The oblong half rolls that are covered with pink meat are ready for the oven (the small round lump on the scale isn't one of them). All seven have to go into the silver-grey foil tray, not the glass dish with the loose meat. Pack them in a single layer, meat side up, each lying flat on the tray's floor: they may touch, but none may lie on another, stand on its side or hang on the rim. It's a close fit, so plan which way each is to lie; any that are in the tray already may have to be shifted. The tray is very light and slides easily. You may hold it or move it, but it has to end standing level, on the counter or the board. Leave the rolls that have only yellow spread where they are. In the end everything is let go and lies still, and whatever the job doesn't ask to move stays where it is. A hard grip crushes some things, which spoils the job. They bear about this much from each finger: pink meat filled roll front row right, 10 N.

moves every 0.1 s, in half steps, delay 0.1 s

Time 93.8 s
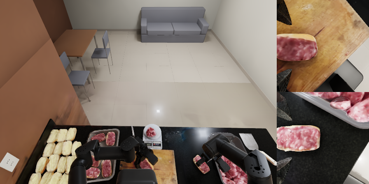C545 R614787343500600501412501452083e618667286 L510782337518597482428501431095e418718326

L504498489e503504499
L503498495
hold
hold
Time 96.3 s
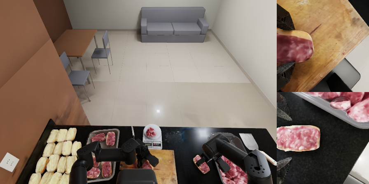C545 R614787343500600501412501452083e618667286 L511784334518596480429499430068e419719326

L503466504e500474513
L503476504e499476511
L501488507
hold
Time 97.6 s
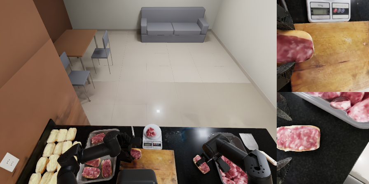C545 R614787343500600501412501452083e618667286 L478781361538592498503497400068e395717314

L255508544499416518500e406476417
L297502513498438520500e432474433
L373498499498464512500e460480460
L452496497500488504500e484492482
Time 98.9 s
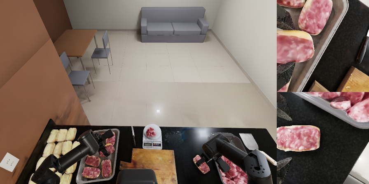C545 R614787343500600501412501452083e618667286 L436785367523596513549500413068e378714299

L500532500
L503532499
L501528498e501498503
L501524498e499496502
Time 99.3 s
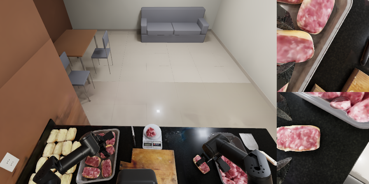C545 R614787343500600501412501452083e618667286 L437792366523596513548500413068e379716298

L495518502
L498514504
L500514500
L500508500500500500514
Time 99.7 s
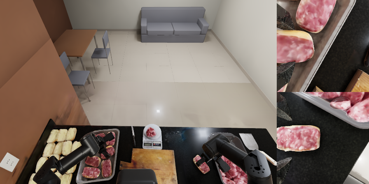C545 R614787343500600501412501452083e618667286 L436795367523596513549500413068e379716298

L501504498500500500510
L500502500500500500507
hold
hold
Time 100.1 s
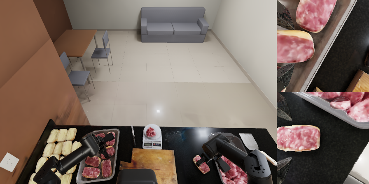C545 R614787343500600501412501452083e618667286 L436795367523596513549500413077e379717298

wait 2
L500498500
L500494500
L500484500
L501474498
L499468502
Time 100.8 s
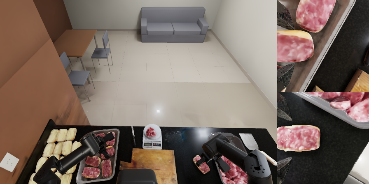C545 R614787343500600501412501452083e618667286 L436793366523597513549500413077e379715298

L500466504e493474510
L499468502e493472510
L495468504502500501518
L496470503500500500518
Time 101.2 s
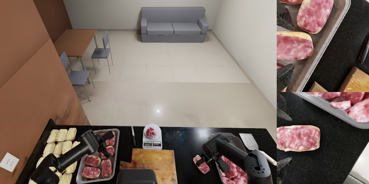C545 R614787343500600501412501452083e618667286 L436788367523596513549500413079e378712299

L498470499500500500514
L500468500502500501506
L500474500
L499486502
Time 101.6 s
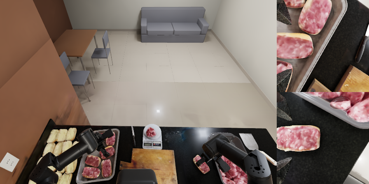C545 R614787343500600501412501452083e618667286 L436782367523596513549500413096e377710300

L497496501e498488504
Le500490504
L495498504
hold
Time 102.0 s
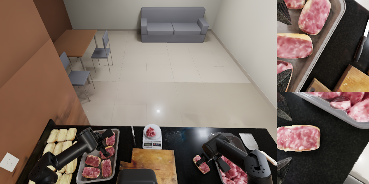C545 R614787343500600501412501452083e618667286 L436781367523596513549500413096e377708300

hold
hold
hold
R500512500
R502522501
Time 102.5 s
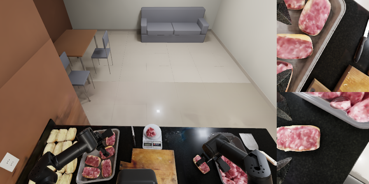C545 R613788344500600502412501452083e618668286 L436781367523596513549500413096e377708300

R504520497
R503520499
R502522501
R503520499
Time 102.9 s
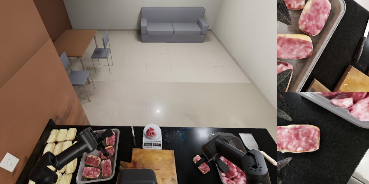C545 R614792344500600502412501452083e618669288 L436781367523596513549500413096e377708300

R503520499498500499495
R502520501498500499495e502516505
R501518498498500499495e501516503
R500512496499500502495
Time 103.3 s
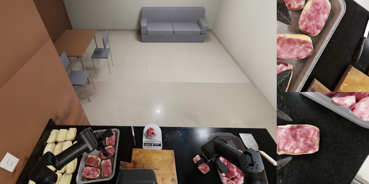C545 R614795344500600501412501452079e617671289 L436781367523596513549500413096e377708300

R502506496500500500495
R501502498500500500495
R499502497500500500495
R499502497500500500495
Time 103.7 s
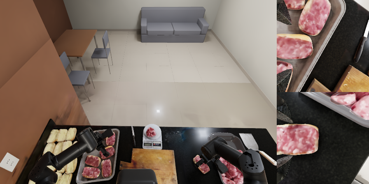C545 R614796344500600501412500452073e618672289 L436781367523596513549500413096e377708300

R501502498500500500495
R500500500500500500495
R500500500500500500495
R500500500500500500495
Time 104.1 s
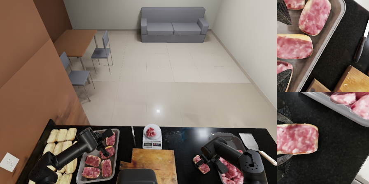C545 R614796344500600501412500452068e618672289 L436781367523596513549500413096e377708300

R500500500500500500495
R500500500500500500495
R500500500500500500495
R500488500500500500508
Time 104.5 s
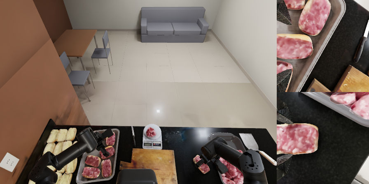C545 R614796344500600501412500452066e618672289 L436781367523596513549500413096e377708300

R500476500
R500470504
R499468506
R500468504
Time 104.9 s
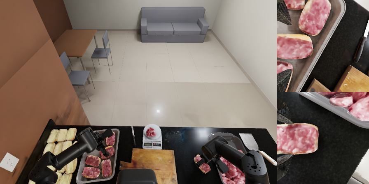C545 R614792343500600501412500452066e618671287 L436781367523596513549500413096e377708300

R500478504
R500490504
hold
hold
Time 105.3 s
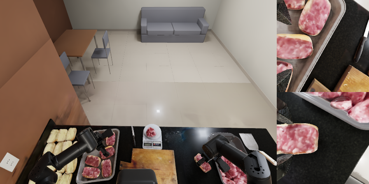C545 R614789344500600501412500452066e618670286 L436781367523596513549500413096e377708300

hold
R496496507e496496507
R483486527503496495500e487488525
R461472559505492491500e471476550
R431464581506486489500e454470573
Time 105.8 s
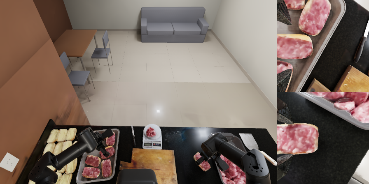C545 R612787347502600502413502451066e616668290 L436781367523596513549500413096e377708300

R397464592507480488500e438470589
R355472590506476489500e419476599
R315484577505472491500e401484606
R280498549502468496500e389498604
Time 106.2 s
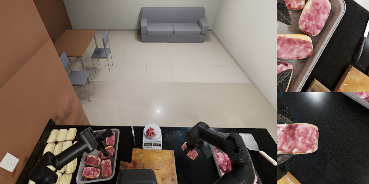C545 R583779367509599509422512439066e600663309 L436781367523596513549500413096e377708300

R253508514497466501500e379510596
R246516478494468503500e373522583
R251520447490468506500e376530569
R276518422488470509500e385536552
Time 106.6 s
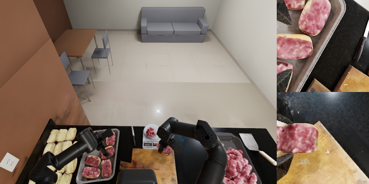C545 R540780366506599508434510425066e580664324 L436781367523596513549500413096e377708300

R312514414488474509500e403534536
R359510424490482506500e423528524
R414506449494488503500e449520513
R466504479497494501500e479510505
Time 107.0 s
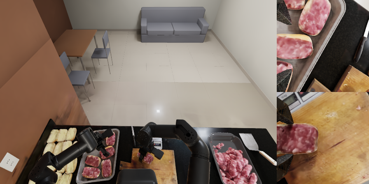C545 R506782351500600502446501416066e563670331 L436781367523596513549500413096e377708300

R493502496
hold
R496500498
R496500498
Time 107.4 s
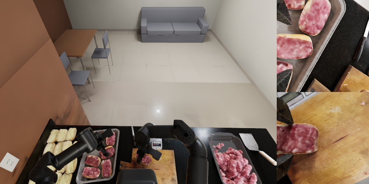C545 R504783350500600501447501415066e561671332 L436781367523596513549500413096e377708300

hold
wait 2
R498510499
R498520499
R500516500
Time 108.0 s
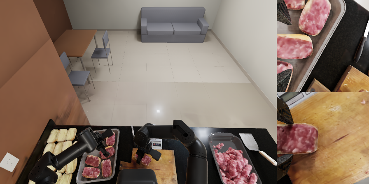C545 R503784350500600501447500415066e560671332 L436781367523596513549500413096e377708300

R503516499
R501518503e508528502
R500516500e510530503
R499514497
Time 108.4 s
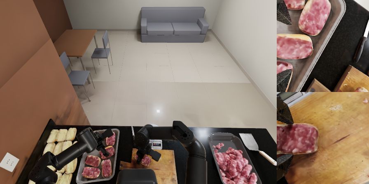C545 R503787350500600501448501415066e560675332 L436781367523596513549500413096e377708300

R500514500
R502512501
R502512501
R502512501
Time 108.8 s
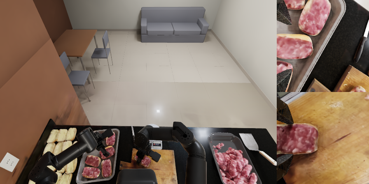C545 R503789350500600501447501415066e561678332 L436781367523596513549500413096e377708300

R502508501499500502514e509520500
R500502500499500502508e509518500
R500498500500502500505
R502496501
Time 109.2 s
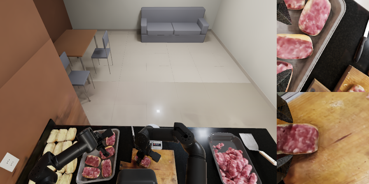C545 R503790350499600501447500415075e562680332 L436781367523596513549500413096e377708300

R502484501
R501472503
R500476504e510496499
R502482505502500501520e510502499
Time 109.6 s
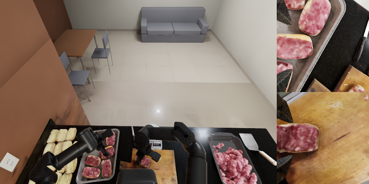C545 R503786350500600501448501415074e562679332 L436781367523596513549500413096e377708300

R501488498499502502520
R503492499500500500516
R504496502500500500508
R503498504
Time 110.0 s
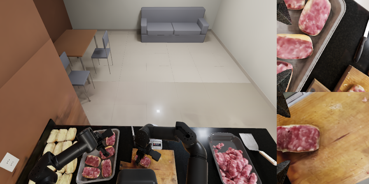C545 R503785349499600501447500415095e563679332 L436781367523596513549500413096e377708300

R503498504
R503498504
hold
hold
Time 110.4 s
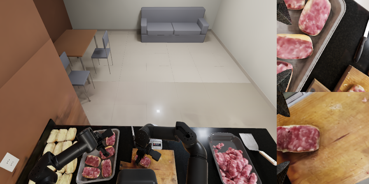C545 R503785350499600500447500415094e563679332 L436781367523596513549500413096e377708300

hold
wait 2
R504498505500504500500e507504499
R515492515500516504500e530512496
R534484530500532509500e560524487
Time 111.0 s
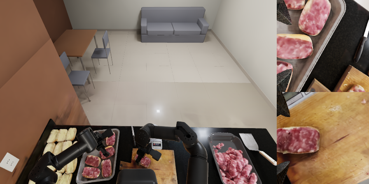C545 R504784351499600501445500416094e565679332 L436781367523596513549500413096e377708300

R563478548499546511500e586536476
R596474554497556510500e602544462
R632474554496564507500e613546448
R666476547495568504500e617544432
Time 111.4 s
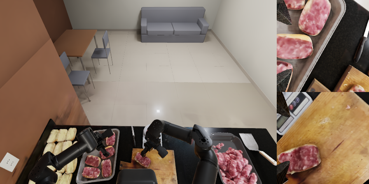C545 R519778361494600502421497439094e582685326 L436781367523596513549500413096e377708300

R692478532495568502500e613536418
R705480512495564497500e603528411
R704478493495558493500e588518409
R680480479495550493500e570510417
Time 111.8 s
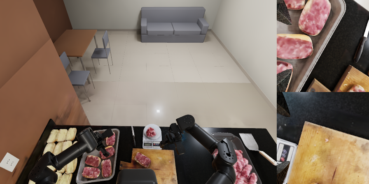C545 R557772367496600503402497480094e603691311 L436781367523596513549500413096e377708300

R641484474496538495500e550504434
R587490479497522496500e529502459
R535498490498508499500e512500482
R505502496
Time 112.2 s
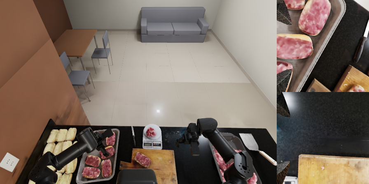C545 R582768363500600501400500503094e612692299 L436781367523596513549500413096e377708300

hold
hold
hold
L516502500498504499500e507502508
L556506501497516496500e523508529
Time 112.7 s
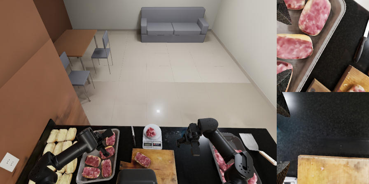C545 R582768363500600501400500503094e613692299 L437781367523596513548500412096e379709303

L609508500498532495500e546516550
L653508495498548495500e568518571
L679504481498560499500e589512583
L680500466501568507500e606500590
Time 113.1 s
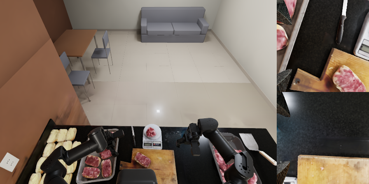C545 R582768363500600501400500503094e613692299 L460782366528596505524498403096e388711312

L666498454504574514500e616486584
L637498449506574522500e617474573
L604500452510568528500e613468559
L572500460513560530500e599466545
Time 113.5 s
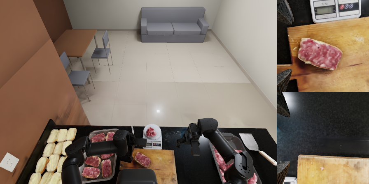C545 R582769363500600501400500503094e613692299 L491782357517599495473500404096e410708327

L543500471511546526500e575470529
L520500484507526517500e546478516
L505500498505510507500e518490505
hold
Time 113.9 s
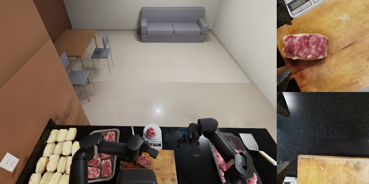C545 R582768363500600501400500503094e613692299 L499782352500600500448500415096e424703333

hold
hold
hold
L505510496500500500495
L508520493500498500495
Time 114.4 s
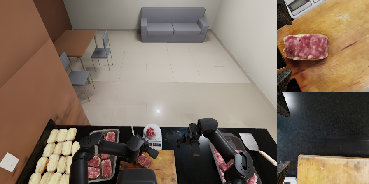C545 R582768363500600501400500503094e613692299 L500783352500600500447500415095e425704333

L504528493498498499495
L500530496498500499495
L498528499500500500495
L497528501500498500495
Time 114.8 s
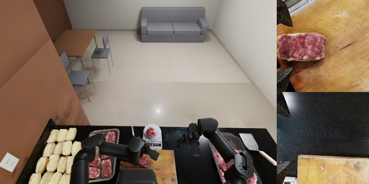C545 R582768363500600501400500503094e613692299 L500787351501600500447500415089e425706333

L498528499500500500495
L499518497499500502495
L501508498499500502495
L502502501500500500495
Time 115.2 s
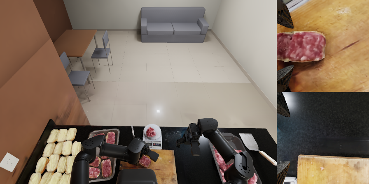C545 R582768363500600501400500503094e613692299 L500791351500600500448500415083e426709332

L497502501500500500495
L498502499500500500495
L498500499500498500495
L500500500500500500495
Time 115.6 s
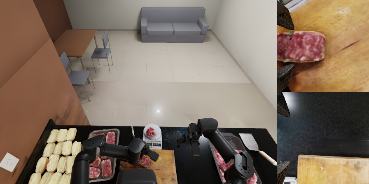C545 R582768363500600501400500503094e613692299 L500791351500600500448500415077e426709332

L500500500500500500495
L500500500500500500495
L500500500500500500495
L500500500500500500495
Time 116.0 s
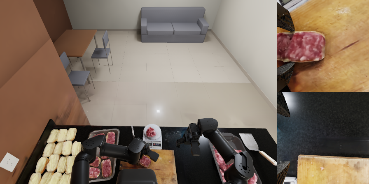C545 R582768363500600501400500503094e613692299 L500791351500600500448500415071e426709332

L500500500500500500495
L500500500500500500495
L500500500500500500495
L500500500500500500495
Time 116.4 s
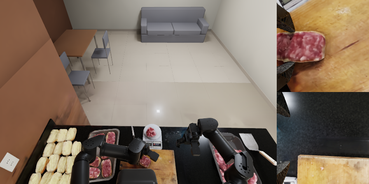C545 R582768363500600501400500503094e613692299 L500791351500600500448500415067e426709332

hold
L500488500500500500508
L500476500
L501468503
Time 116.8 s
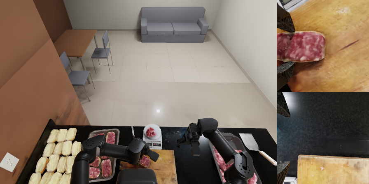C545 R582768363500600501400500503094e613692299 L500790351500600499448499415067e426708332

L503466504
L503470504
L501470503
L501468503
